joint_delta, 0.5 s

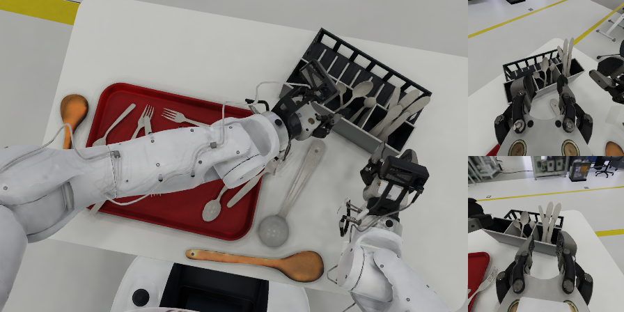R joints -80 -36 38 -106 -23 46 -27, 443 -279 170, 97 -9 -22, -10 -99 -3, 44. L joints 34 -80 -4 -71 28 18 -3, 507 -146 191, 64 -68 -37, -70 -71 8, 44. Camera 227 -11 998, 16 4 -99, 22 -98 0

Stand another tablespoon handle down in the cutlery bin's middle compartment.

R528537433490414477550501 L507579499428499495505501
